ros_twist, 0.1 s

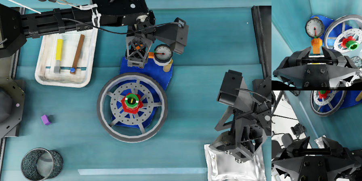R -109 -185 192, -17 47 -87, 81 -43 -40, 51. L 150 -1 121, 0 0 -100, -99 15 0, 45. Camera -163 5 775, 28 1 -96, 0 -100 -1

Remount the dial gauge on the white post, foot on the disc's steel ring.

right_twist: {linear: {x: 0.000, y: 0.000, z: 0.000}, angular: {x: 0.00, y: 0.00, z: 0.00}}
right_gripper: {position: 0.052}
left_twist: {linear: {x: 0.002, y: 0.000, z: -0.004}, angular: {x: 0.00, y: 0.00, z: 0.00}}
left_gripper: {position: 0.045}
